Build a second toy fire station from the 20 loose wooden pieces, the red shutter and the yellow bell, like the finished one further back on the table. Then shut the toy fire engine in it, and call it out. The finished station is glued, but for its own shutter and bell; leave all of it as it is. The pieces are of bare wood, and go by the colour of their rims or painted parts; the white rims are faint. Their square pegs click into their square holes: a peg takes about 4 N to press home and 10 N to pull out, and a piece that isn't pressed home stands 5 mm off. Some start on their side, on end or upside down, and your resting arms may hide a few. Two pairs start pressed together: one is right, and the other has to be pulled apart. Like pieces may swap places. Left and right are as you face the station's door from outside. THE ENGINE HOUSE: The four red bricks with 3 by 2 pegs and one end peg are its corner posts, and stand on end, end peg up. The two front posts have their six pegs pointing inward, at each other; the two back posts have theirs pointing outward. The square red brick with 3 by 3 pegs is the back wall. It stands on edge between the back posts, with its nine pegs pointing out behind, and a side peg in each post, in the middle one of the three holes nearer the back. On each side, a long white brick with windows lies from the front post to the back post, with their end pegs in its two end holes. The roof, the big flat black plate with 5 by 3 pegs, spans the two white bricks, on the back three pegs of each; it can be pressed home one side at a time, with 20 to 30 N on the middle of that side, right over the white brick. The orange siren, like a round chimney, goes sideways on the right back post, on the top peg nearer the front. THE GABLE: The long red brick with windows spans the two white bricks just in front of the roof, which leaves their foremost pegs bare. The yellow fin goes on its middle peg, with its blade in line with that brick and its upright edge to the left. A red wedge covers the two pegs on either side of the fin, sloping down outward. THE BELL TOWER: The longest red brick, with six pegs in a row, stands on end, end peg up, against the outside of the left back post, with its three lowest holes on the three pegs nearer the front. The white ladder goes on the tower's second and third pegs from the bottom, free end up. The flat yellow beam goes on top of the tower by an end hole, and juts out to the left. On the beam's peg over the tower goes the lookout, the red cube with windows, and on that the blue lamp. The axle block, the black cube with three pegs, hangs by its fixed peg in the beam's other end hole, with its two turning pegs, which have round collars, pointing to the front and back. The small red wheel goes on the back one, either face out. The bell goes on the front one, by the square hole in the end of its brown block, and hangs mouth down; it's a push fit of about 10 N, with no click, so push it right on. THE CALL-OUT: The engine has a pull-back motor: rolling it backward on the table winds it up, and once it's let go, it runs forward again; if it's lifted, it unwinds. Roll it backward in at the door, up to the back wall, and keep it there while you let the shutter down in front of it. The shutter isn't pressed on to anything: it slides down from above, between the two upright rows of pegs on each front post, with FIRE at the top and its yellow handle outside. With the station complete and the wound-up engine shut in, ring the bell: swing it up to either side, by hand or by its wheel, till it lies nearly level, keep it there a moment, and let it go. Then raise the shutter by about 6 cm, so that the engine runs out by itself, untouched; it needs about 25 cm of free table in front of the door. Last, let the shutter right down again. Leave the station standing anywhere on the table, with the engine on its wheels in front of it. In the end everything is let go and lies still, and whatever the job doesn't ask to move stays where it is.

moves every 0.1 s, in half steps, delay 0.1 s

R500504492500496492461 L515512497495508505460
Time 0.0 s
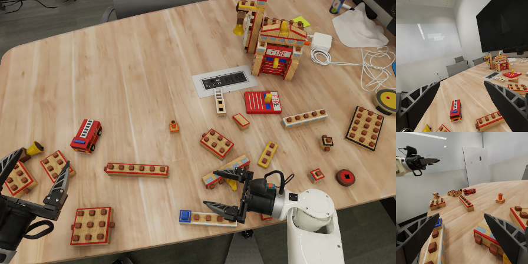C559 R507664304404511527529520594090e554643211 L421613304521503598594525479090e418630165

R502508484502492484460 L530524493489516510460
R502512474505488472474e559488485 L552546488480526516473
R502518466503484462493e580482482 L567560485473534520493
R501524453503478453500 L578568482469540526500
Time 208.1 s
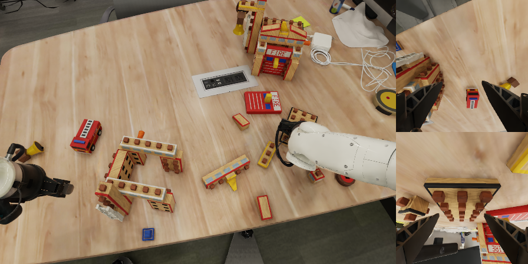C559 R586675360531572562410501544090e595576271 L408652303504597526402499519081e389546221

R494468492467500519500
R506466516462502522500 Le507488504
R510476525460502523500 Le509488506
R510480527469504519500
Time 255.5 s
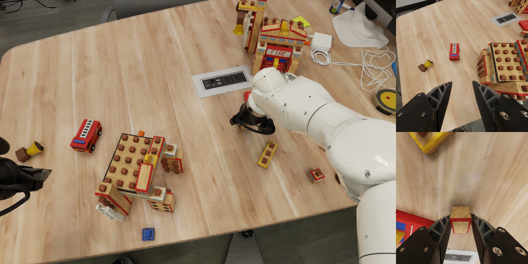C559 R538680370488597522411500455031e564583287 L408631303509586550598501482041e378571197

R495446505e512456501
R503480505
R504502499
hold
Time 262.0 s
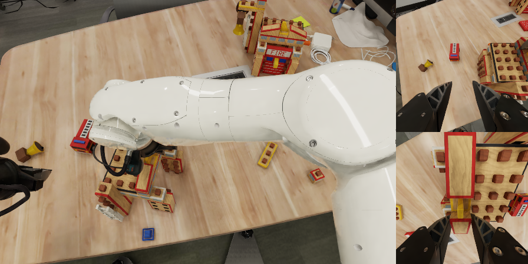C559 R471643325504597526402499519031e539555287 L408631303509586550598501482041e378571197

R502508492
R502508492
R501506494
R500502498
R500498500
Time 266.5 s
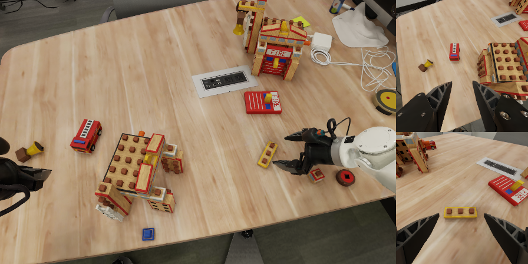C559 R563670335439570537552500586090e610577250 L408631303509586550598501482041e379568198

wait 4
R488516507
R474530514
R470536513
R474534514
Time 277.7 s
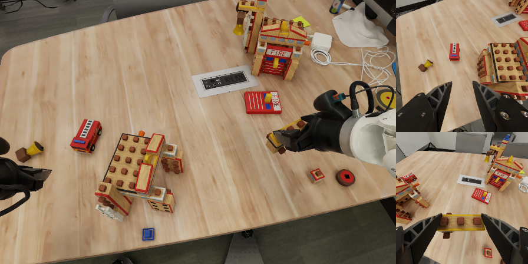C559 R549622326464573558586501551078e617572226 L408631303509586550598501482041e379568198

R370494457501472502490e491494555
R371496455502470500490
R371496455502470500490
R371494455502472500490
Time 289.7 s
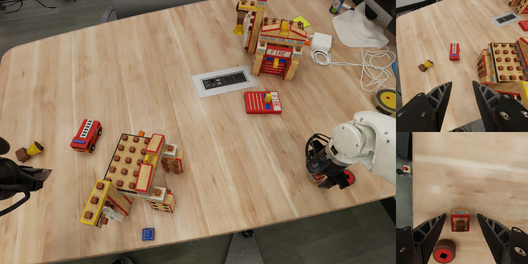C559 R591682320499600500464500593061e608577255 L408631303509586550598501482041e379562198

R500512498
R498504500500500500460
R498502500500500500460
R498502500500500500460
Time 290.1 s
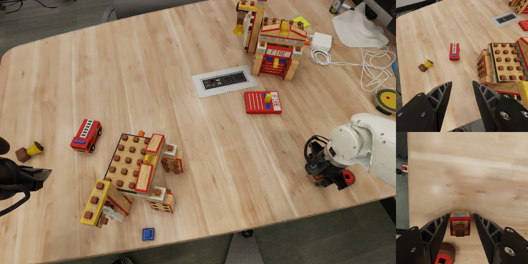C559 R591684320499600500464500593039e607577256 L408631303509586550598501482041e379562198

R500502500500500500470
R500500500500500500470
R500500500500500500470
R500486500
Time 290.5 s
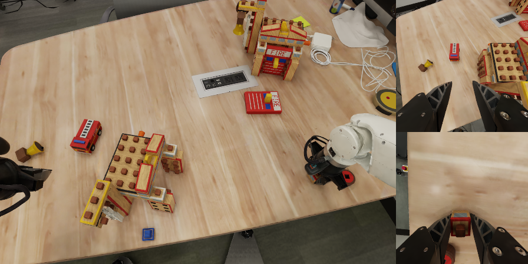C559 R591684320499600500464500593031e607577256 L408631303509586550598501482041e379562198

R500474500
R500446502
R499428504
R498450508
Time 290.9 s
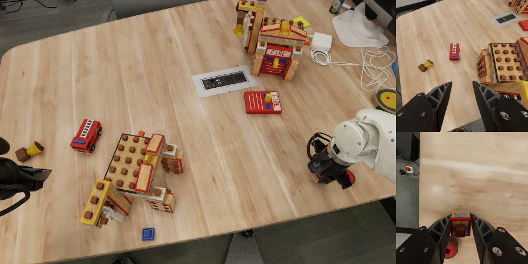C559 R591677319500600499464501593031e609576253 L408631303509586550598501482041e379562198

R498482508
hold
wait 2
R482492498500496500490
R462484495500492500490
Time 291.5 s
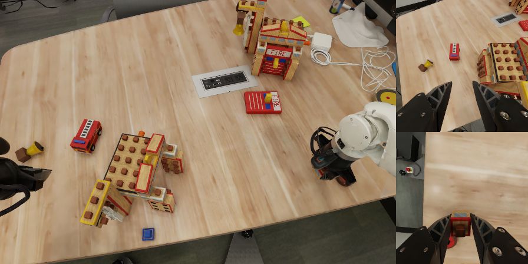C559 R590673319500600500464500593031e610575252 L408631303509586550598501482041e379562198

R428472491502486500490
R409466486502482500490
R385460483501476502490
R377456483500474500490
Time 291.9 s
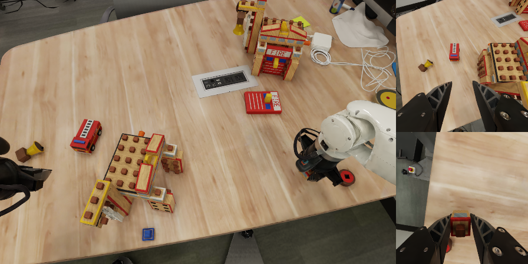C559 R575667317500600500455500589031e609574253 L408631303509586550598501482041e379562198

R373454482500474500490
R373454482501474502490
R373454480501474502490e466504547
R373454482500474500490e456504555
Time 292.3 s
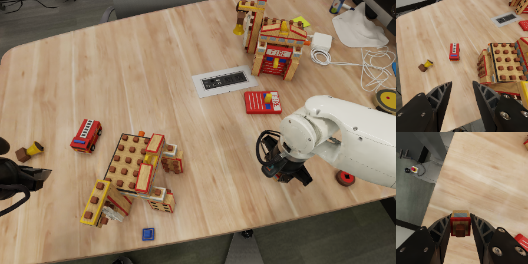C559 R550658313500600500440500580031e603573261 L408631303509586550598501482041e379562198

R371456480500474502490
R374456478500474502490
R375454481502474500490
R375454481502474500490
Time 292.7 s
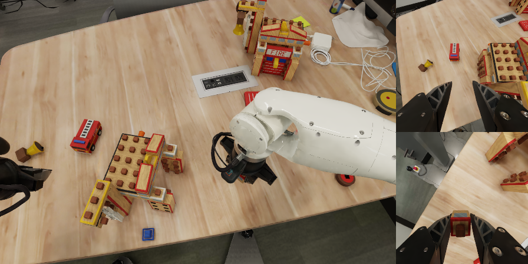C559 R524650308500600499427500568031e592572273 L408631303509586550598501482041e379562198

R375454481500474502490
R375454482500476502490
R375454482502476500490e395458543
R375452481502476500490e389450533
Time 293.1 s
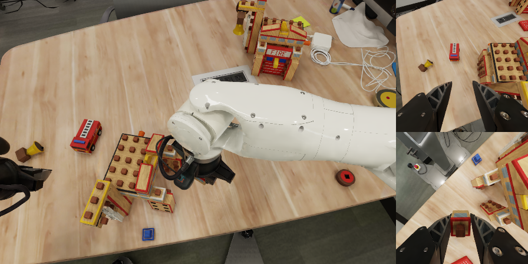C559 R499641304499600499416500554031e573568284 L408631303509586550598501482041e379562198

R379452483502476500490
R379456483500476500490
R375454481500476500490
R373454480500476502490e379462492
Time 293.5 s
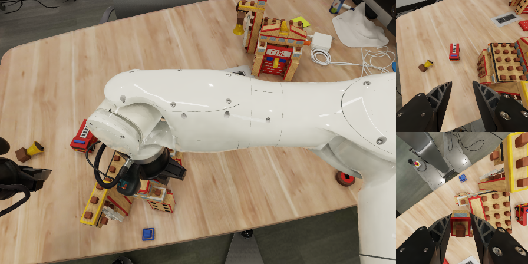C559 R473632300500600499407500538031e550561288 L408631303509586550598501482041e379562198

R383458480500478502490e389460482
R398460488502482500490
R420484489502486500490
R436504491502488500490
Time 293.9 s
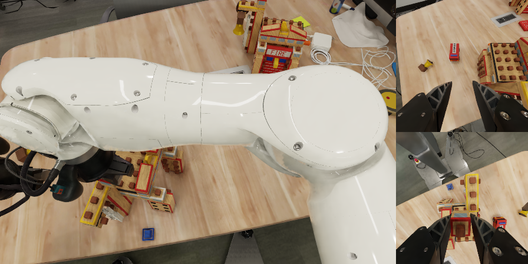C559 R451624296499600498403500523031e529556285 L408631303509586550598501482041e379562198

R466518496500494500490e461488482
R488526499e482480488
R502514509
R501504502
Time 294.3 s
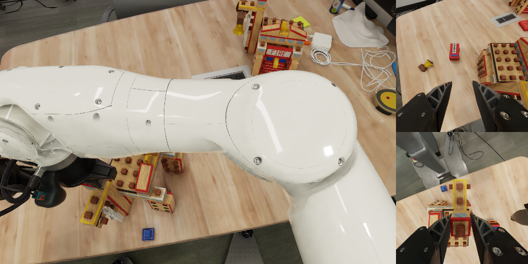C559 R444627295499600498402499520031e521554283 L408631303509586550598501482041e379562198

hold
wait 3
R500504498
R503508497502498499490
R505508497
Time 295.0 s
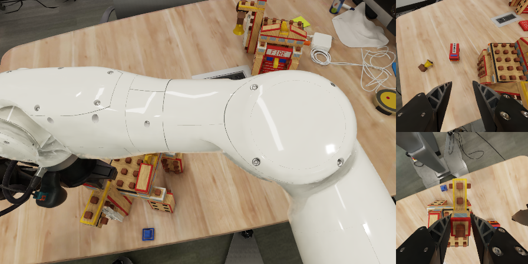C559 R444628295499600499402499519031e521553282 L408631303509586550598501482041e379562198

R502506500e494476490
R500506502e493470488
R503502505
R503502503
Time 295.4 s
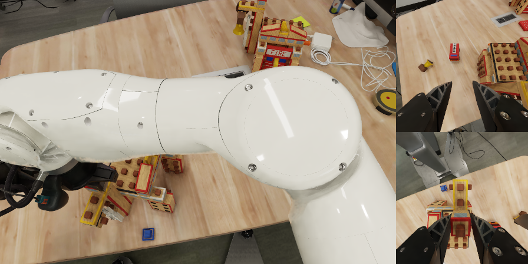C559 R445629294500600499402500519031e520550281 L408631303509586550598501482041e379562198

R502504500
R500504500e494484492
R500504498e492480490
R502504500
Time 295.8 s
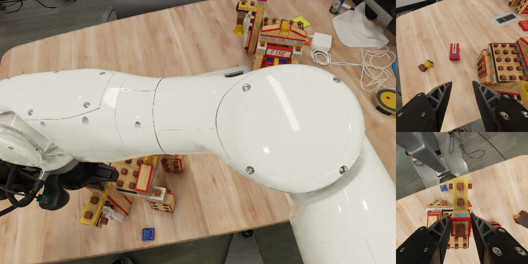C559 R444629295499600499402499519031e520549280 L408631303509586550598501482041e379562198

R504504501
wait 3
R500502498
R500504498
R500506498
R500508498
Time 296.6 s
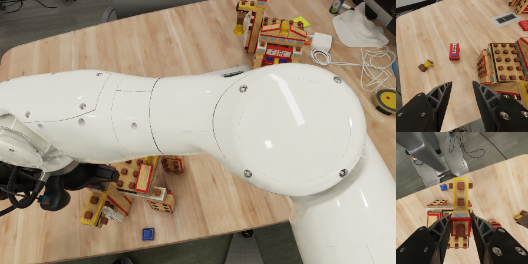C559 R445630295500600500402500519031e519547280 L408631303509586550598501482041e379562198

R500508498e494490492
R500508498e492486492
R502506499
R502508499
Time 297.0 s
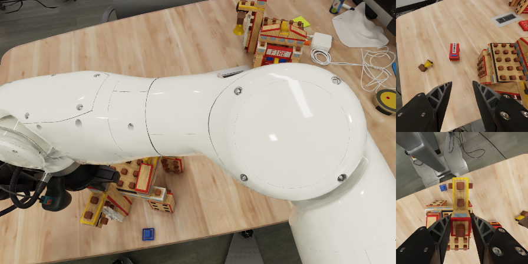C559 R445631295499600500402499519031e519546279 L408631303509586550598501482041e379562198

R502508499
R502510499
R502508499
R500504498
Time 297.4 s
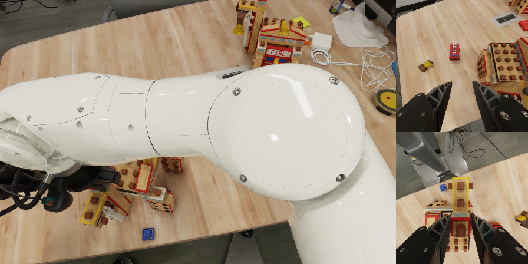C559 R445632295499600500402499519031e518546279 L408631303509586550598501482041e379562198

R500504498
R500504498
R500502498
R500498498
Re494490492
Re494490492
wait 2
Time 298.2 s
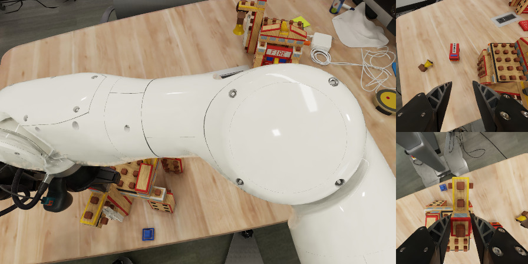C559 R445632295500600500402500519031e518545278 L408631303509586550598501482041e379562198

hold
R500498500498500500519
R500498500498500500519
R500500502500500500516
R500500502
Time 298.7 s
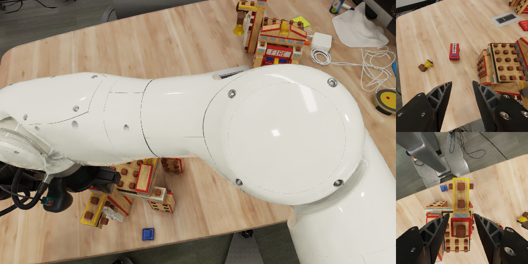C559 R445632294500600499402500519048e518545278 L408631303509586550598501482041e379562198

hold
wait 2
R500486502
R500472502
R500452502
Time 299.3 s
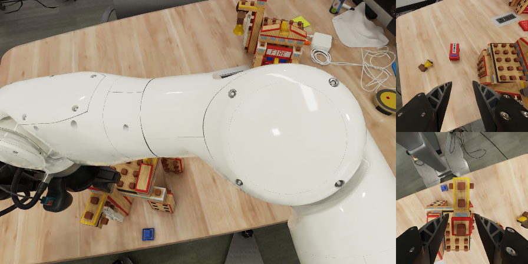C559 R445631294501600499402501518049e518544278 L408631303509586550598501482041e379562198

R503440503
R537448507 L514486493498500500518
R571462511 L528470486496498501518e504480499
R603482516 L553444478496498501510e506468499
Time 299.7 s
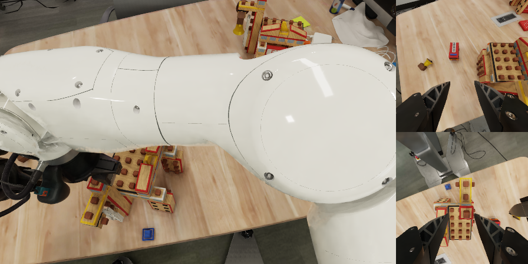C559 R450621295500600499402500519049e524539277 L410630302509587549599500483054e380561198

R617494518 L568430467496496501500
R627500518 L590430458495496503500
R626500516 L604436451493496502500
R626500516 L616464443493498502500
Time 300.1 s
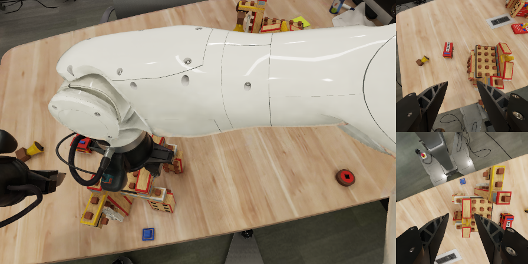C559 R474619299500600499402500518049e546535279 L425617295507589545599499488059e382552200

R624500515 L621486442495496503500
R621512517 L624500437491496504500
R620524516 L622500437493498504500
R608538513 L603530446493498504500e551458578
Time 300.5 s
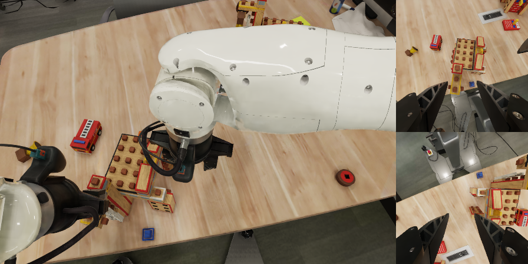C559 R500621303500600500402500518049e569535275 L450614283504592540600498494059e390538209

R596544511 L587558455491496504500e537506601
R577540506 L551604469487496501500
R560532506 L520630486490496500500
R540522503 L499644487487494501500e505584581
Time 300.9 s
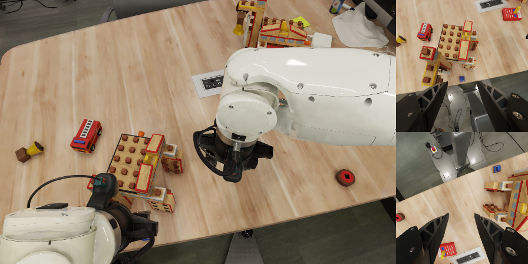C559 R518629306500600500402500518049e583541271 L464628277501593536600500498059e397538227

R529514501 L498644489487494501500e502602577
R513506499 L503636488488492499500
L500624490488492499500
L498598493492494500500
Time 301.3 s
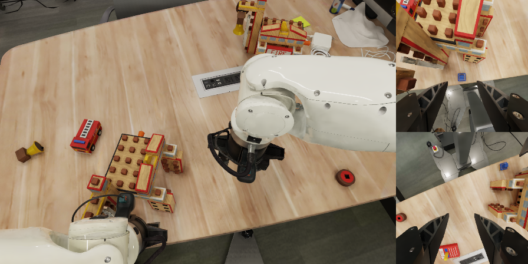C559 R523631307500600499402500519049e587543269 L464656276499595530600500502059e400554241

L497580495494496501500e509560525
L499556496e505548515
L499538496496498501500
L500518500
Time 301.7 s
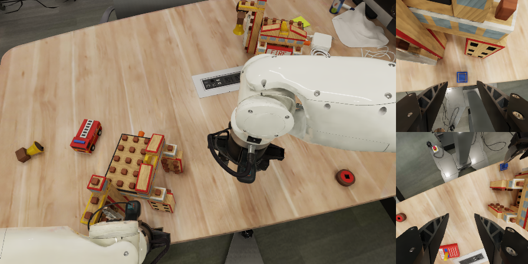C559 R523631306500600499402500519049e587543269 L464670275499596526600500505059e402564246

Re497492497 L500506500
Re496492499
hold
hold
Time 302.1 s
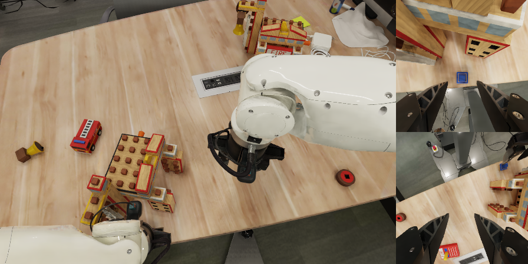C559 R523631307500600500402500519049e587542269 L464672275498597526600501505059e403565247

hold
L500522502
L500542508500498500500
L498548510
L498546510
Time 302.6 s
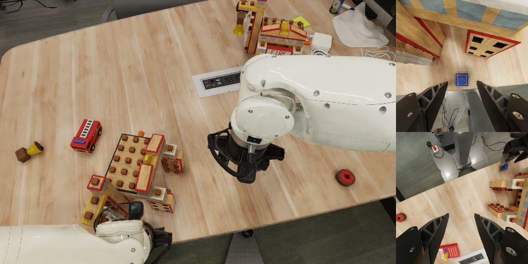C559 R523631306500600499402500519049e587542269 L464677276498597526600500506059e404568249

L498536508
L499528506
L499516506e498518500
L498510501e497516497
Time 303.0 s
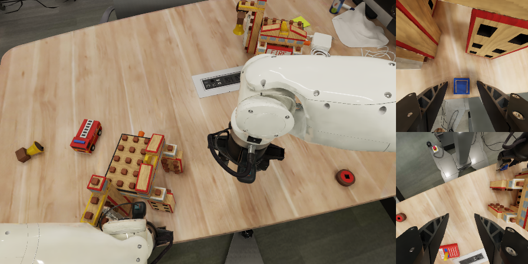C559 R523631307500600499402500519049e587542269 L464683278498597526600501506059e406572250

L500504500500498500460
L500500502500498500460
L500500502500500500460
L500500502500500500470
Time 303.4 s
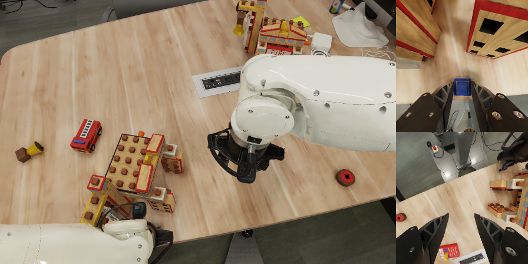C559 R523631307500600499402500519049e587542269 L464684278498597526600501506031e405574250

L500500502502500500470
L500500500502500500470
L500486498
L500474498
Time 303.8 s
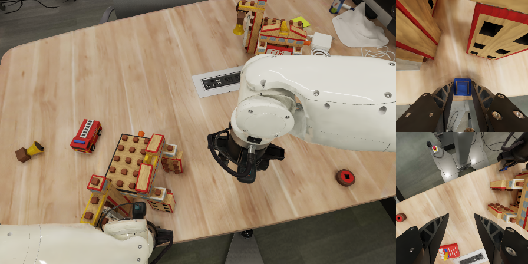C559 R523631307500600499402500519049e587542269 L464684278497596526600501507031e405573250

L501446504
L501428502
L503450505
L501482504e490498491
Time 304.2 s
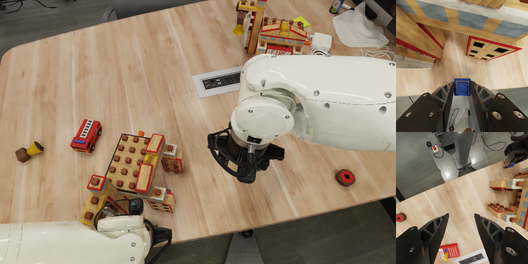C559 R523631307500600499402500519049e587542269 L464674278497597526600501507031e403568248

Le493506494
hold
hold
hold
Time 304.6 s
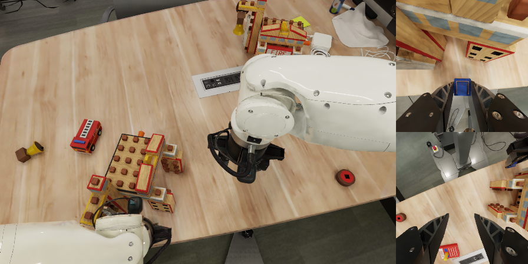C559 R523631307500600499402500519049e587542269 L464673278497596526600501507031e402568247

R518508502500500500532 L500478500500506498490
R537516507500500500532 L500458500500510498490
R566528509500500500519 L501426504502516499490
R584536510500498500500 L501406504504522499490
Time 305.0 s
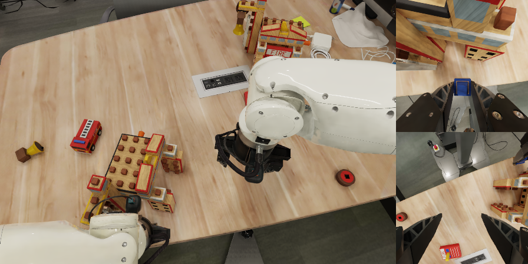C559 R528634308500600500402500518079e591545267 L464667277500597526600500501031e400564244

R602546512500498502500 L500386508504524499490e465454448
R610550514500498502500 L501376504502524500490e466458443
R616552513 L502368507504520501490
R616550515500500500500e554572447 L502368509504518501490
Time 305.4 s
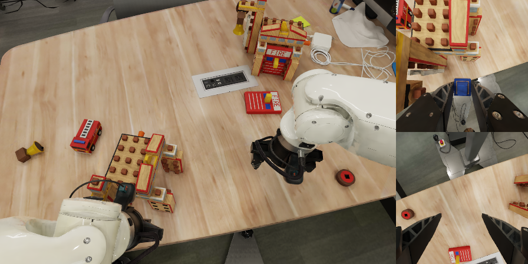C559 R549643310500600500401500514080e603554258 L464645277504597525599500484031e394554235

R616550515500498500500e546570447 L500368508502512500490
R616552513 L499368512501506502490
R616550515500500500500 L468398540e507436452
R618552514500498500500 L437430565502498500490e498462456
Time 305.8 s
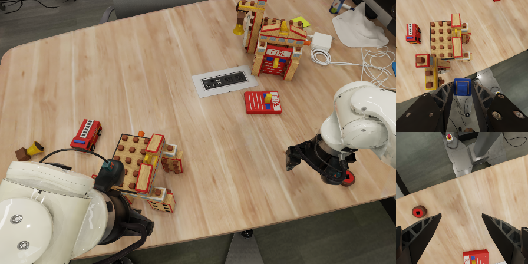C559 R573653314500600500401500511080e611566248 L463620278505597524597501475031e393543226

R618552512 L417470571500490498490
R620554512498500500500 L417490573503488497490
R613550510 L438518553500490498490
R616540513499498496500 L456532537502492499490
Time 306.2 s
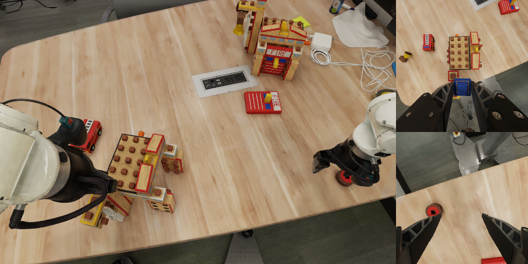C559 R594664317498600500400498509080e612569246 L449614292505596526598501479031e392541221

R601532508 L478534515
R573532503 L491528504
R546520505500500500500e483480529 L498516501e505490503
R534514502e483476527 L500506498e508484500
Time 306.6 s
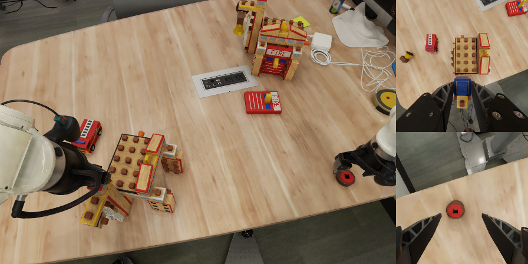C559 R611670319499600500400499508080e610565250 L444619295505596527598500481031e390545222

R523506497 L498498501
R511504496
hold
hold
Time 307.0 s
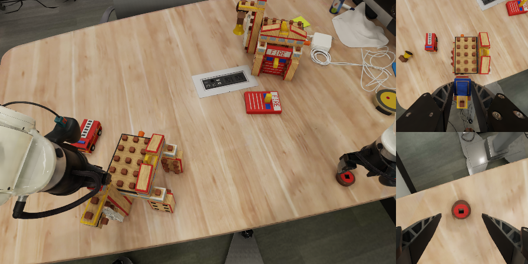C559 R615671319499600500400499508080e608563253 L444620295505596527598500481031e391543221

hold
L500504500500498502490
L498508500
L498508500
L500506500
L500506498e506488501
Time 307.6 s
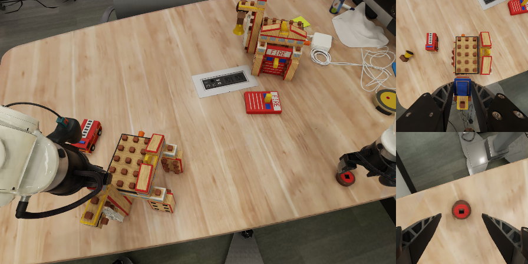C559 R615671319499600500400499508080e608563253 L444621295504596527598501482031e391543222

L500506498e508486500
L498504500
L500504500
L500504500
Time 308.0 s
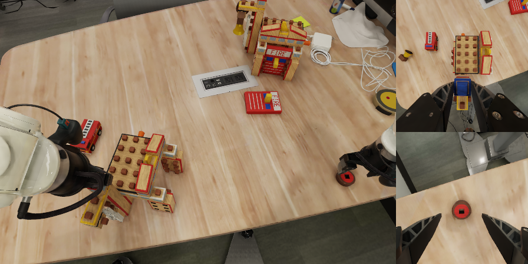C559 R615671319499600500400499508080e608563253 L444621295504596527598501482031e392541222

L500506498
L500506498
L500504498e506492501
Le506492501
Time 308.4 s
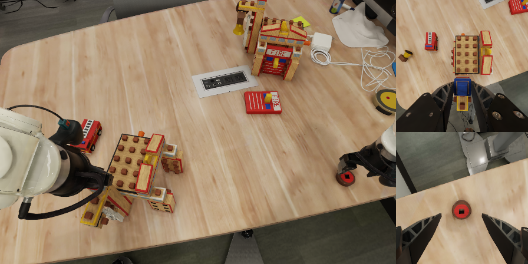C559 R615671319499600500400499508080e608563253 L444622295504596527598501482031e392541222

hold
hold
hold
L500502500
